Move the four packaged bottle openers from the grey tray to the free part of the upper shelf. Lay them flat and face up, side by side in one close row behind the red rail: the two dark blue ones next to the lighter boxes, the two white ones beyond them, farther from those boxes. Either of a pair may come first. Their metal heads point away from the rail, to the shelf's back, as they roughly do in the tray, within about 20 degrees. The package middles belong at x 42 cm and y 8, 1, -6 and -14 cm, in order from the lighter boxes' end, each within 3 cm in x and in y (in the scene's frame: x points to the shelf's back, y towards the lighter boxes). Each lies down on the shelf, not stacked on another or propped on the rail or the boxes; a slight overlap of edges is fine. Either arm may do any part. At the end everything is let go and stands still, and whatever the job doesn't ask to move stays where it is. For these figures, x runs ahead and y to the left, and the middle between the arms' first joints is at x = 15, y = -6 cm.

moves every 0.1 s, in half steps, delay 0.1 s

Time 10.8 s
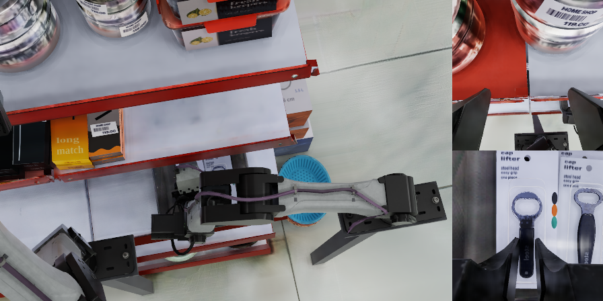C573 R480853333490565575598492521018 L416677327490553584599499513087

R499494495497500501490
R466462494497500510490
R453448494496500514490
R442436492497500517490
R437430494496500519490
R434424494498500520490
R451422493506500517490
R468422491514500515490
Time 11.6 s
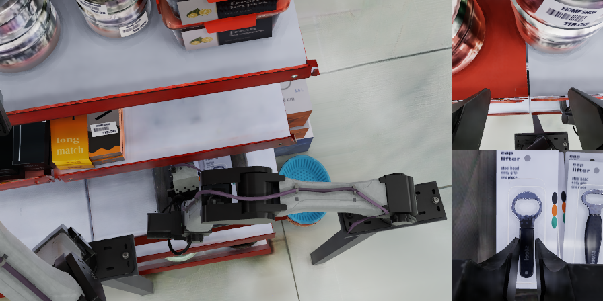C573 R476849332487566574598496521018 L416677327490553584599499513087

R491418488524500511490
R502410485530500513490
R505398480530502513490
R505390480529502514490
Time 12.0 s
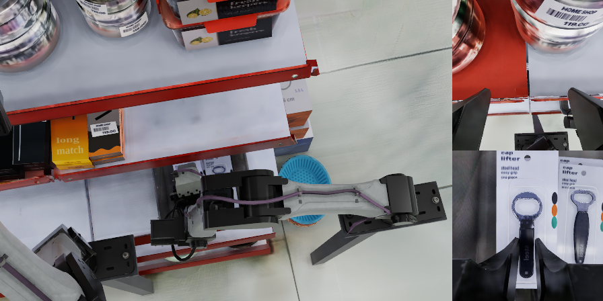C573 R481845330486560578597492523018 L416677327490553584599499513087

R507384481523504513490
R514384480517504510490
R506406490514504508490
R498428496512504507490
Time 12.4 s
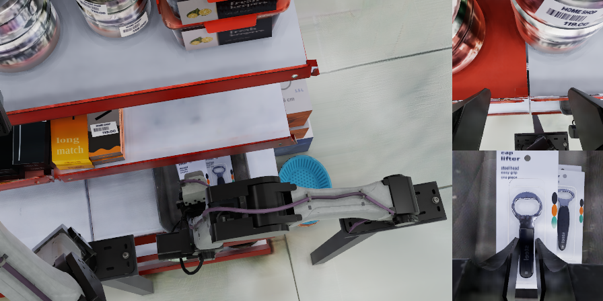C573 R483834326485556582597493522018 L416677327490553584599499513087

R494448503510504506490
R495454504510502506490
R492454502509502508490
R489454503509502508490
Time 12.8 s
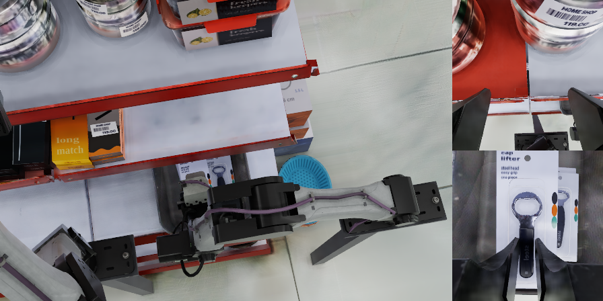C573 R484833326486555582597493521018 L416677327490553584599499513087

R488458500508502507490
R487468499506500506490
R494484499
hold
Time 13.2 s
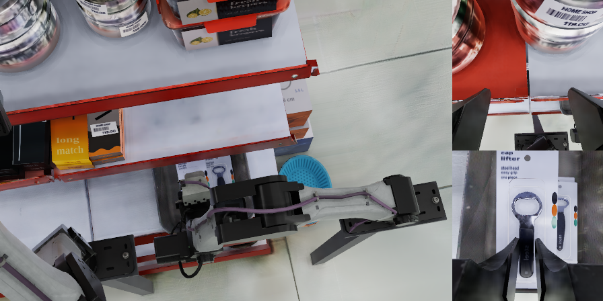C573 R482827326485551585598496520018 L416677327490553584599499513087

R504504500
R504506500
R503506499
R503504499
R503504499
R503504499
R503504499
R503504499
R503504499
R500504500
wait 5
R504484481499500502490
R508464463497498505490
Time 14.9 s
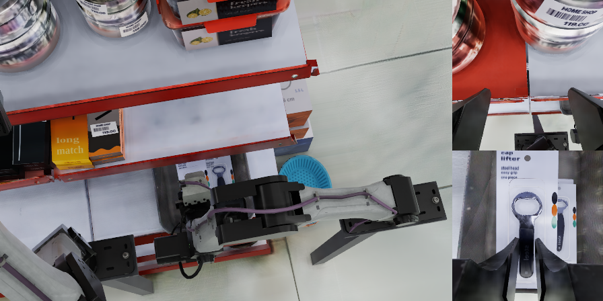C573 R483827326485551585598495520018 L416677327490553584599499513087

R522434441497498505490
R529406426498498508490
R531384426497498510490
R543376433499500506490
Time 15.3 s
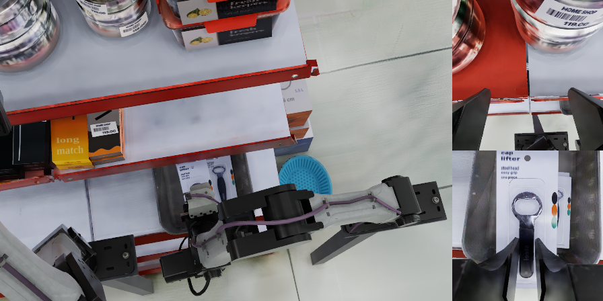C573 R486819317481551584597497524018 L416677327490553584599499513087

R558372448500500500490
R565370459502500497490
R566362473506498494490
R564356481507496495490
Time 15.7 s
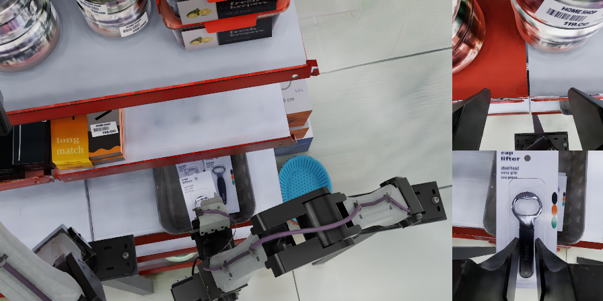C573 R491796305475550583596501528018 L416677327490553584599499513087

R555352497508496493490
R549348515511494493490
R524362551511498493490
R503376583511498493490
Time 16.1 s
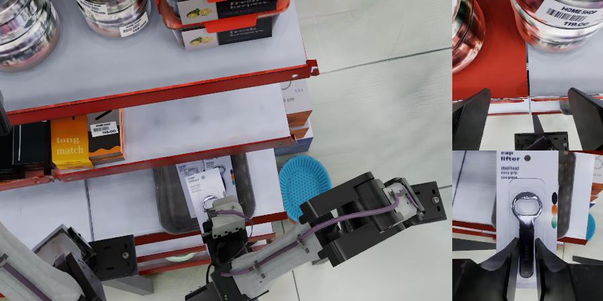C573 R495774303470549582595504532018 L416677327490553584599499513087

R484416599510500490490
R473448607510502487490
R460472593507500492490
R461484560505498496490
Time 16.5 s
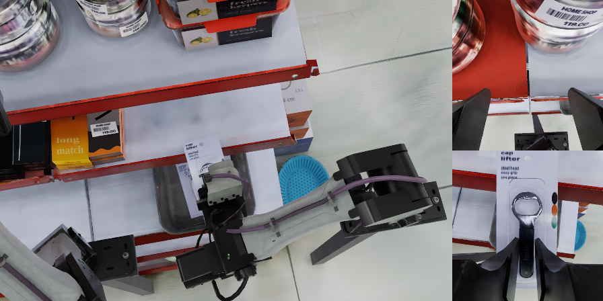C573 R493764319476548584596498529018 L416677327490553584599499513087

R453482558502498501490
R447480564500500504490
R437480577498502508490
R441480563497502510490
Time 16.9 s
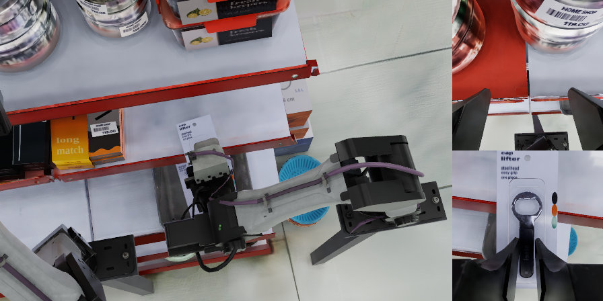C573 R490763329479548585596493527018 L416677327490553584599499513087

R434480559496502511490
R429484558494502510490
R426490573492504509490
R440498560493502508490
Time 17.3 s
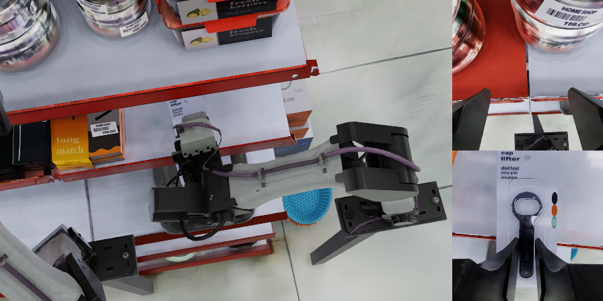C573 R485760338481548586597494525018 L416677327490553584599499513087

R437504558493502505490
R428506557492502507490
R413504567491506508490
R435506557493506508490
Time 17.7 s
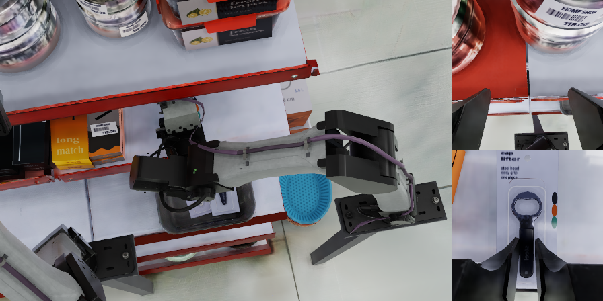C573 R478760347484549585597494521018 L416677327490553584599499513087

R431522539487506506490
R428542521483506502490
R418554518478506501490
R448568509476508498490
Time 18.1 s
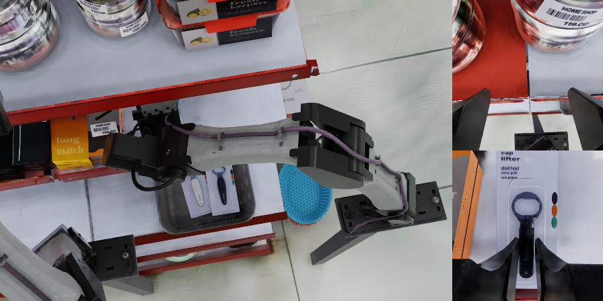C573 R464763353486553584598498518018 L416677327490553584599499513087

R477570503477508496490
R489562498480506498490
R489546498483506502490
R490540501488504505490
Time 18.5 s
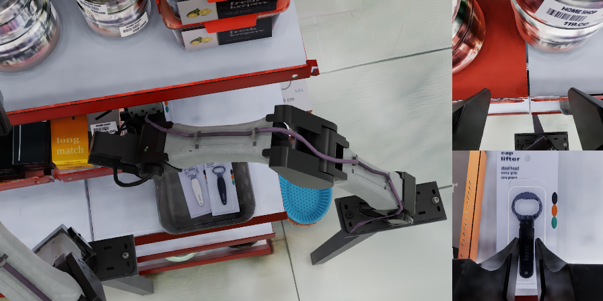C573 R463771353490559580598495517018 L416677327490553584599499513087

R489536503490504506490
R490536506493504505490
R491542504493504505490
R490540506494504503490
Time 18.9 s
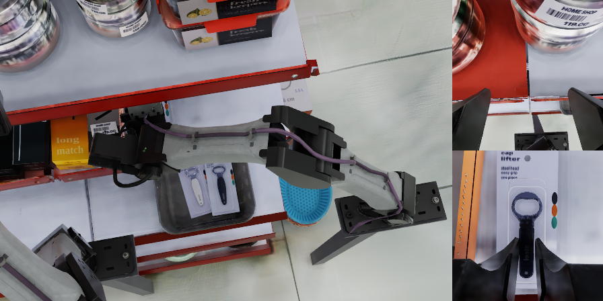C573 R463773352490561579599495516018 L416677327490553584599499513087

R493542505494504503490
R494542506495502501490
R494542506495502501490
R494540506495502501514
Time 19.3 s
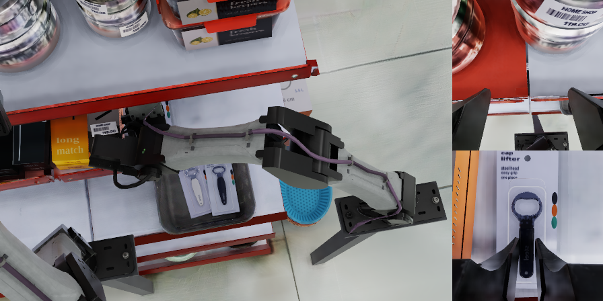C573 R463775352491561579599494516018 L416677327490553584599499513087

R494538506495502501511
R494534506494502503509
R492532507494502503500
R493532505494502503500
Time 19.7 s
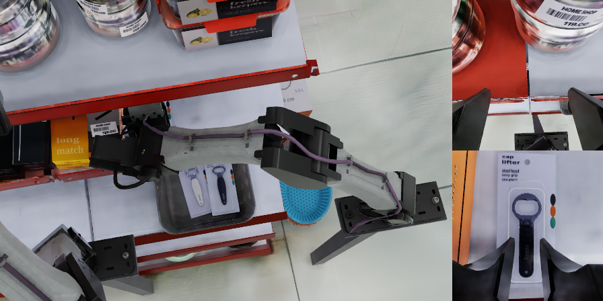C573 R463776352492561578599493516029 L416677327490553584599499513087

R492532507494502503500
R492526507495502504500
R493524505495502504500
R496524502
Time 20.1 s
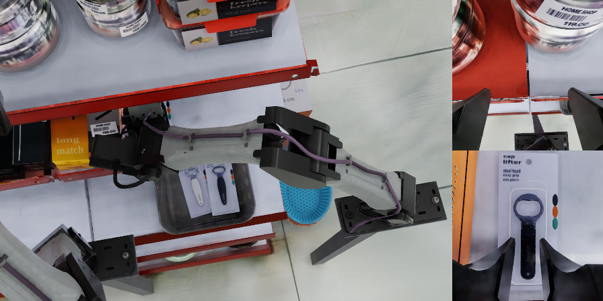C573 R462776352491562578599495515028 L416677327490553584599499513087

R499524502
R503524499
R503522499
R504522498
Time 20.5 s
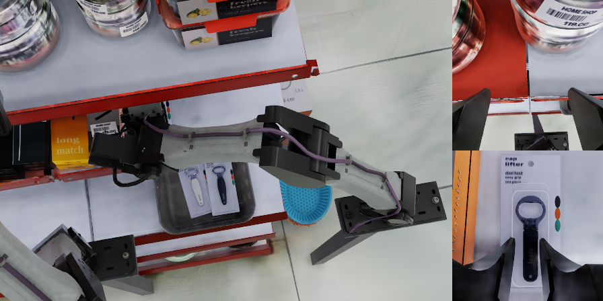C573 R462776353490562578599497515028 L416677327490553584599499513087

R504522498
R498488499498500503500
R493454500501500510500
R500436496502500513522
R507420492503500515522
R533404475505498512514
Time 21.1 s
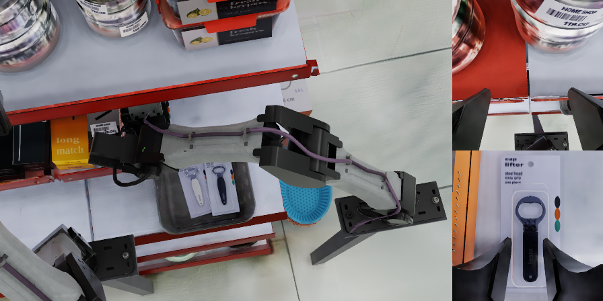C573 R462776353490562578599497515049 L416677327490553584599499513087

R551388460507496511500
R552382442509496512500
R545384427509494512500
R547398419511496509500
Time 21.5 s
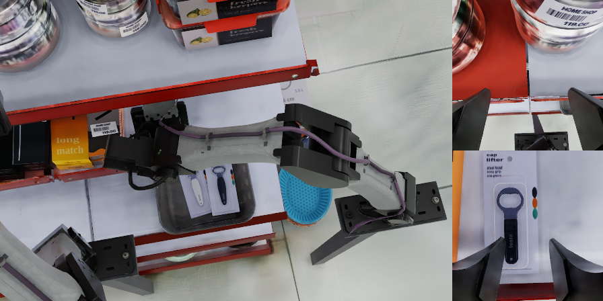C573 R469770348489562577599499515050 L416677327490553584599499513087

R556432419512498503500
R562456425512502500500
R563470428512502500500
R548460454512502503500
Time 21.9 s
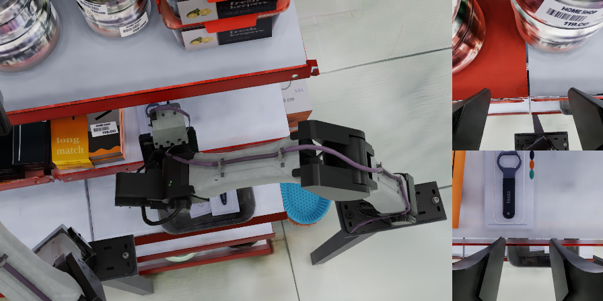C573 R474769334486562577598499518050 L416677327490553584599499513087

R545472470511502504500
R544486484513502505500
R549504482513502505500
R526490483513498510500
